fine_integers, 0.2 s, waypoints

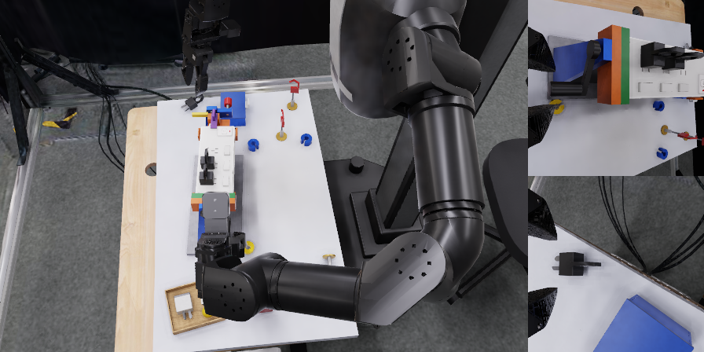R 430 -322 75, 22 12 -97, -49 87 0, 50. L 354 263 230, -6 -64 -76, -100 10 0, 34. Camera 312 724 1192, -5 -53 -85, -99 10 0
42988,-32220,7462,-7304,27986,880,4995,35373,26281,23004,17114,-18928,6280,3393

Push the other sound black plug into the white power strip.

43286,-32225,6515,-7305,27987,873,5142,35377,26257,23007,17115,-18928,6277,3452
